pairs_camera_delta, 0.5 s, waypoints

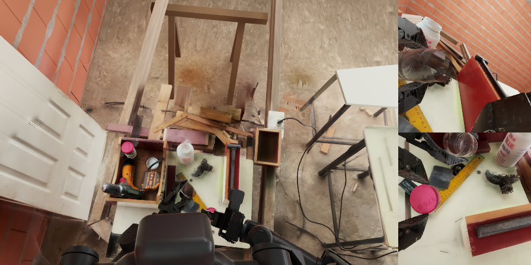R 50 340 1221, -27 9 96, 90 36 23, 55. L -46 224 1267, 53 -65 55, 41 76 50, 49. Camera 1348, 2 -39 -92

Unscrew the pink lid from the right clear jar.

R: position x=+34 y=+35 z=+18 rotation rx=-9.2 ry=+7.8 rz=-4.0 grip=-15 | L: grip=-19
